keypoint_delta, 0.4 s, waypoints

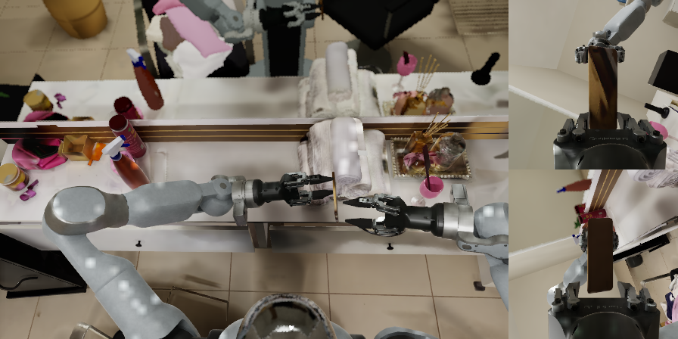R 155 814 295, -94 25 21, 16 92 -35, 61. L 127 855 377, 98 -19 -1, 17 92 -34, 45. Camera 1155, -6 89 45, 100 7 0

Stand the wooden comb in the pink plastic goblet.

R470509504501505497500497499 L500500500492459515508541485
